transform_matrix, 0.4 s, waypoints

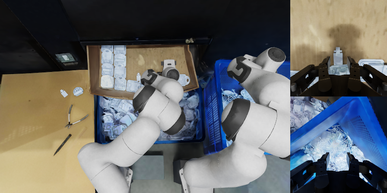R 475 -484 606, 12 -7 -99, 79 -60 14, 40. L 631 -84 388, 49 1 -87, 3 -100 1, 40. Camera 3 51 1622, 35 1 -94, 0 -100 -1
right matrix: 0.599 0.791 0.121 0.475 0.800 -0.596 -0.068 -0.484 0.019 0.137 -0.990 0.606; gripper: 0.040
left matrix: 0.871 0.030 0.491 0.631 0.031 -1.000 0.007 -0.084 0.491 0.009 -0.871 0.388; gripper: 0.040

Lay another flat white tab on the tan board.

right matrix: 0.599 0.792 0.121 0.475 0.801 -0.595 -0.067 -0.484 0.019 0.137 -0.990 0.605
left matrix: 0.874 0.033 0.485 0.650 0.038 -0.999 0.000 -0.080 0.484 0.019 -0.875 0.375
